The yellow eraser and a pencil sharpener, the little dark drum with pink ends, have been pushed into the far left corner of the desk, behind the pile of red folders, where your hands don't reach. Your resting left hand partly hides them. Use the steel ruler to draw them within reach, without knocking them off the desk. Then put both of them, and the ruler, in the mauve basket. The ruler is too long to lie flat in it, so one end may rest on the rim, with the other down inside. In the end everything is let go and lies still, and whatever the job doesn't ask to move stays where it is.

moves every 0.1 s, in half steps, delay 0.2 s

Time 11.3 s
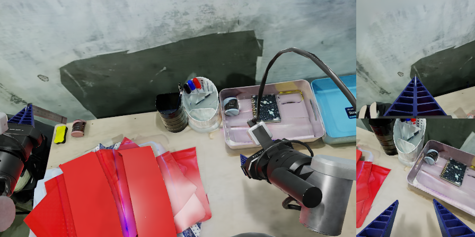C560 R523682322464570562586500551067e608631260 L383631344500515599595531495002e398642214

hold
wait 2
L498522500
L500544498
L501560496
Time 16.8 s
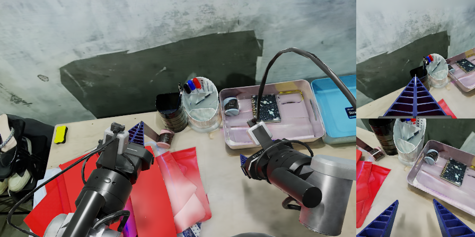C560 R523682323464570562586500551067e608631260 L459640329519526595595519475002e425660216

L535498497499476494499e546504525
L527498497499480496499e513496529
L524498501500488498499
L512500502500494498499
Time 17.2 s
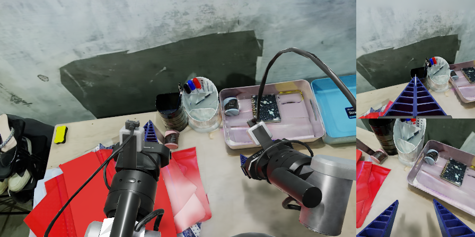C560 R523682323464570562586500551067e608631260 L464639328504525597599515492002e437663219

L506502499e496498507
Le491496506
hold
hold
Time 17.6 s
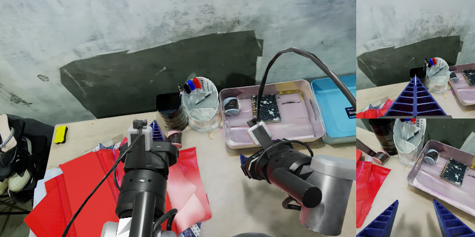C560 R523682323464570562586500551067e608631260 L466639328501525597599514496002e438662222

hold
L480488506500502500499
L459478510500506500499
L421462519505506503499e406470512
L401454525509506504499e389460503
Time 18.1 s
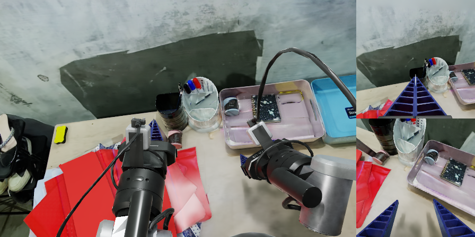C560 R523682323464570562586500551067e608631260 L464638329503526597599513493002e434661223

L379456535511502508499
L372466540512500511499
R478502506500502500500 L362482536509496508499
R459504512500506500500 L362498530503492507499
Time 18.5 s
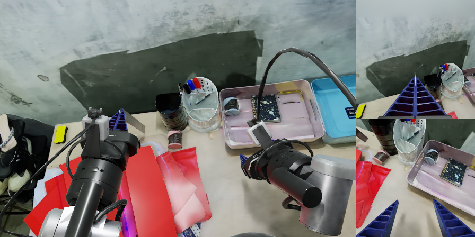C560 R523682323464570562586500551067e605633261 L442629336507518598598519489002e414653221

R425506518500510502500 L360506525501490506499
R406510524498512500500 L361508524499490504499
R387514527498512500500 L357512521497488504499e463468482
R384516532498514500500 L359510521499488504499e467468489
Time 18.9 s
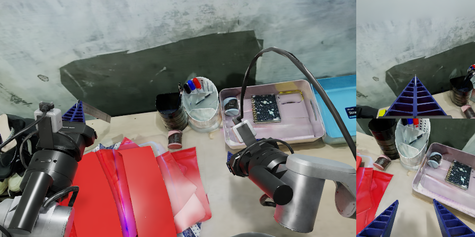C560 R509683326468570564590500544067e591641267 L415628341502516599597523494002e402645216

R384528532496514499508 L360512519500490502499
R387536535498514498508 L358514519500490502499
R402548530498512498510 L366518516500490502499
R411552525498508498507 L377526512498494502499
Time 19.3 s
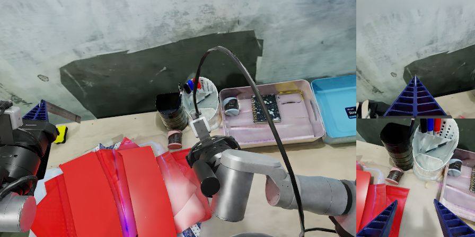C560 R485688333475571566594501534074e564647275 L388630346496516599597525500002e394636214

R434548524498508498508 L398532509
R443540519498506498505 L409528505e478458506
R464532515500504498505 L440524503e490476508
R474522509 L455516501
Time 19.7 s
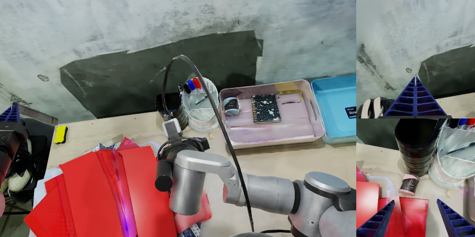C560 R469697338479572566596500529084e546647276 L368635348495517598596526501002e388627214

R491512504e487486512 L478508500
R496502501e497488514 L488502500
R501498504
hold
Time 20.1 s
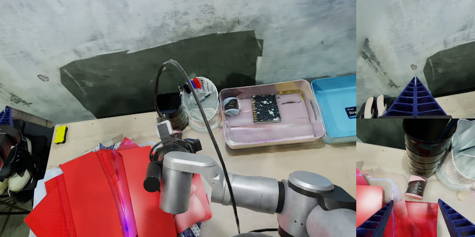C560 R466700338480572567596500529086e541646276 L362637348494517598597526502002e387625215

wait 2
R498516510 L498514500
R496530520 L496530499
R495542526498502500494 L506532499
R490544529498502500494e476482509 L515524497
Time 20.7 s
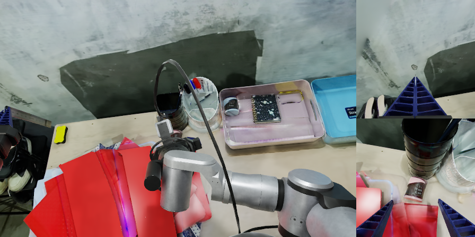C560 R466702340480572567596500529086e541645277 L362638348493516598596527502002e387625216

R493540527500502498492e477478514 L529510500
R495530527502500498495 L537506499
R494524519500500500493 L543502498
R497520516498500500495 L547500497
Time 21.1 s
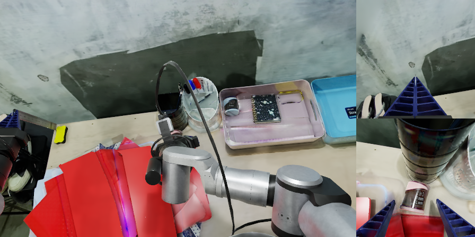C560 R464711346480572567596500528077e536642278 L366642348493517598596526502002e389629215

R496510507500500500460 L550498494
R499502504500500500461 L551496492
R498498500500500500475e499484514 L549496489
R498500500500500500486e501482516 L549498487
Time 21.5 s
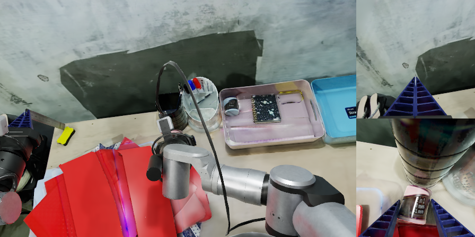C560 R463713348480572567596500528054e534641278 L375642347493517598596527502002e392635214

R502500502502498498487 L546498483
R502500500500500498487 L545498478
R502480492 L542498474
R503460486 L540498471
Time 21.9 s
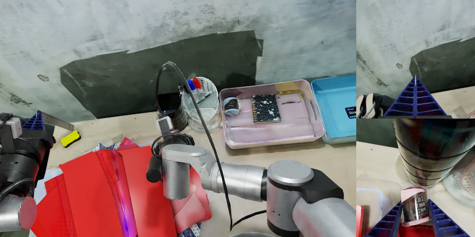C560 R463713348481572567596500528049e535639280 L385642344493517598596526502002e398643211

R508432479 L532498470
R514418472e544476535 L524498472
R529420467500502502490e550474534 L511500484
R541424467500502500490 L504500493
